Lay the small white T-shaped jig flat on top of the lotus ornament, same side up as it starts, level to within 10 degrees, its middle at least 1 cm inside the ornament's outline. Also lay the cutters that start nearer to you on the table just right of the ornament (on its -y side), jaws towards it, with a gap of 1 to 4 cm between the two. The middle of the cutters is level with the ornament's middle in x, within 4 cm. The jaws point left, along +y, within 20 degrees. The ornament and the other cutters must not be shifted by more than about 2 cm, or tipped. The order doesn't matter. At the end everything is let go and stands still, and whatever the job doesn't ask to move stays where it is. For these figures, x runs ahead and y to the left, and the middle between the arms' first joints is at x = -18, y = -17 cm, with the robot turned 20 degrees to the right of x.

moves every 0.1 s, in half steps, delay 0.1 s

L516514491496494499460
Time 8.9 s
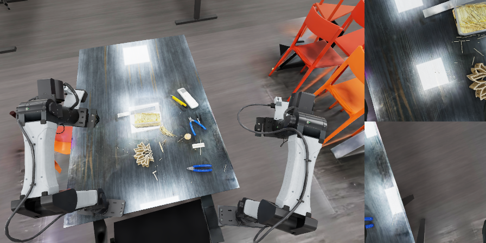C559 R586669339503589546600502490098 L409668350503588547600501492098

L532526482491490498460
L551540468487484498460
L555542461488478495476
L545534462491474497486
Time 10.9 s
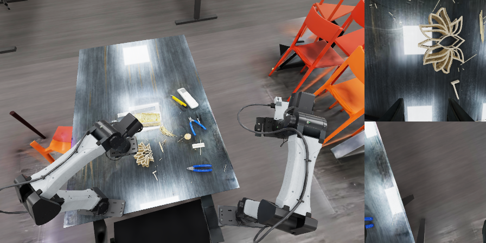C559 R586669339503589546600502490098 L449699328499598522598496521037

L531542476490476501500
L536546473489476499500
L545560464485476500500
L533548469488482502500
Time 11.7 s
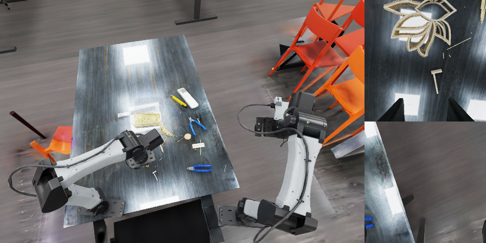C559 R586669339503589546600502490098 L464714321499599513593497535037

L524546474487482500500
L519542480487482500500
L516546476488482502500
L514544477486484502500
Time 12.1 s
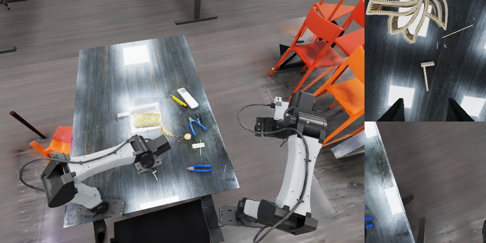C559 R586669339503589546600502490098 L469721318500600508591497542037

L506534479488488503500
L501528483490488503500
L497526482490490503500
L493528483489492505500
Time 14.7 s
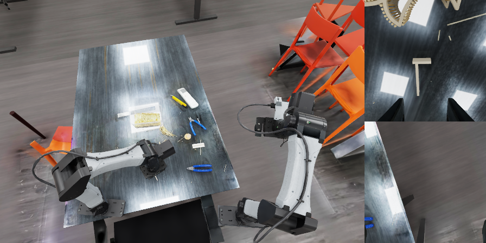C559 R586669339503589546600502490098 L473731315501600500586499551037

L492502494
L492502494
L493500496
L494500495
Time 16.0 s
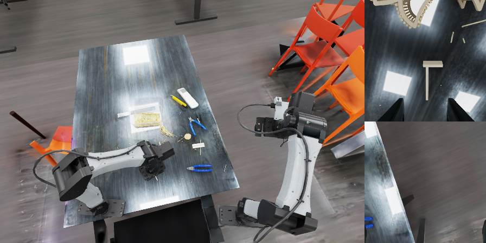C559 R586669339503589546600502490098 L471733314499600499585502552037

L506516498
L506518498
L506514498
L508516500
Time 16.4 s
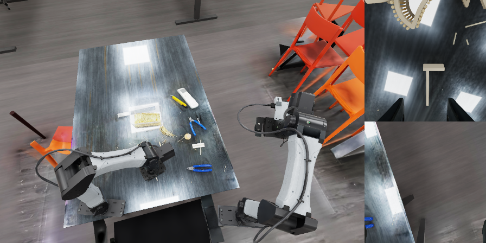C559 R586669339503589546600502490098 L471736314498600498585503552037

L508516500
L508514498
L506516498
L506516500
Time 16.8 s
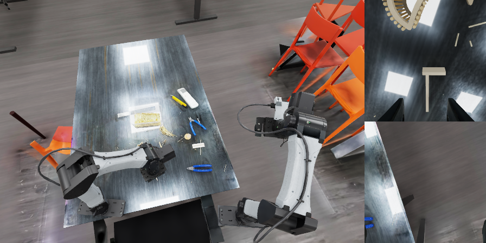C559 R586669339503589546600502490098 L472738314498600498586503552037

L504518501
L504518501
L504518501
L507516502
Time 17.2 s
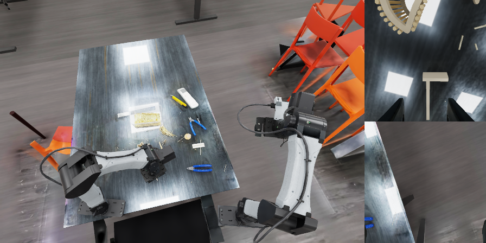C559 R586669339503589546600502490098 L471740314498600498586503552037

L507516502
L507518502
L504518501
L504518501
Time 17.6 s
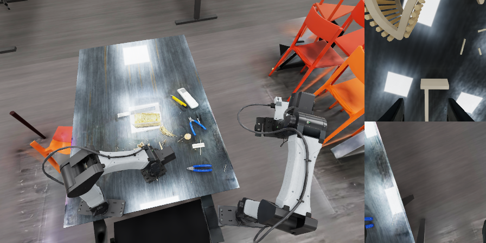C559 R586669339503589546600502490098 L472742314498600499586502552037

L500500500
hold
L500498500
L500496500
L500494500
L500496500
R489508497497490497462 L500496500500500500464
R477518494494478495462 L499498498500500500464
R459532489491464492480 L499498498500500500486
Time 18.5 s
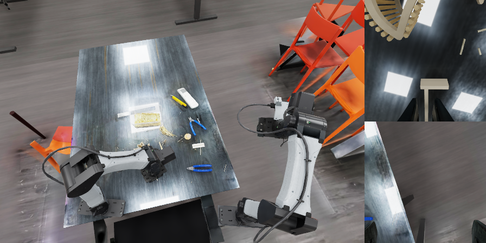C559 R586669339503589546600501492071 L472742314498600499586502552009

R446540487490454488500
R437542483492450488500
R433542485495448485500
R435542484495448485500 L497478503
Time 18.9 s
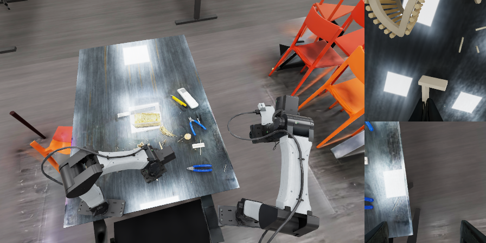C559 R577677336496592538599499514061 L472741314498600499586502552003

R436544488495448485500 L495454506
R445540491498454486500 L487432520
R452538491498458486500 L484414538
R460530493498464488500 L478412544
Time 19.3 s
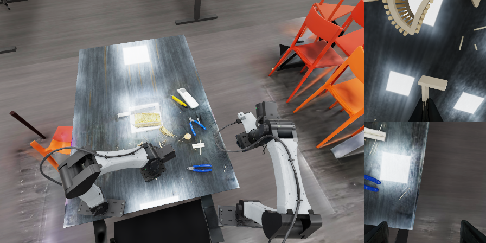C559 R566685334492595531592495540061 L471737315497600498585504552003

R463526494501466489500 L467428551501502498498
R465526494499468490500 L458442556
R462530492499468490500 L453450566
R474520495500476494500 L467458551502506499498
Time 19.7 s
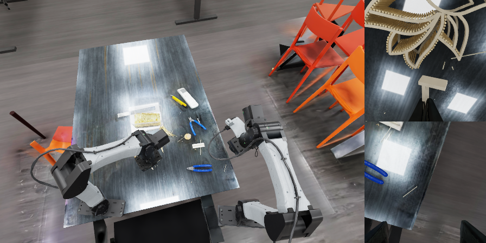C559 R559691332491596526583492556061 L466728324498600498583503556003

R469526495498474492500 L470472555501508498498
R463530494498470492500 L466484560502508499498
R460536491495466491500 L467490564502506499498
R453546491493462490500 L470504561502506499498
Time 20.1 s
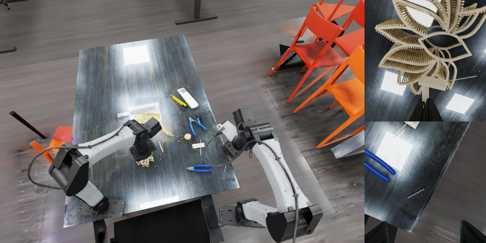C559 R553695330490597524574491567061 L460725334499600498582502557003

R447554491492458488500 L478514552502508499498
R440560489490452486500 L489510539503508497498
R440562487490450486500 L500502529505508496498
R443562490490450486500 L508494521507506496498
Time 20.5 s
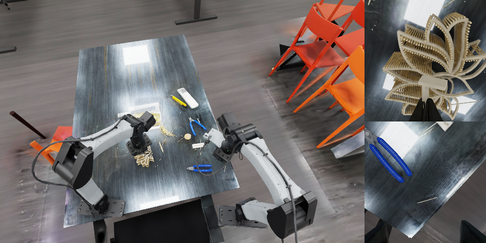C559 R544703328491598516556492582061 L455727339498600496582504557003

R443564490490450488500 L509492516507506496498
R447564489492452488500 L509492516505504496498
R451560490493454490500 L508492514505504496498
R464548492493464492500 L506492515505504496498
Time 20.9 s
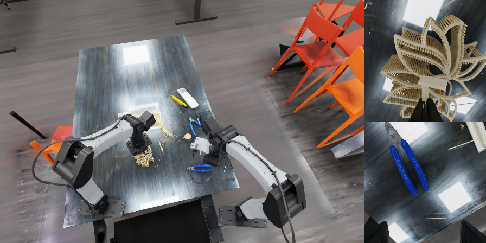C559 R535713326494600508533495594061 L455728340498600496583504556003

R474540495495468491500 L506492515505504496498
R479536494495470491500 L508492514505504496498
R485534490493470492500 L508492514505502496498
R489532491493474492500 L506492515505502496498
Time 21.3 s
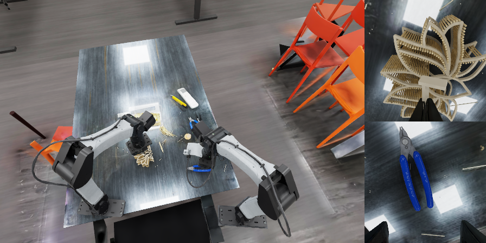C559 R529719325496600505518496598061 L455728340498600496583504555003

R493526492494480493500 L506492515505502496498
R497524490494480493500 L508492514505502496498
R499524490493480492500 L508492514505502496498
R500526487491480492500 L508492514505502496498
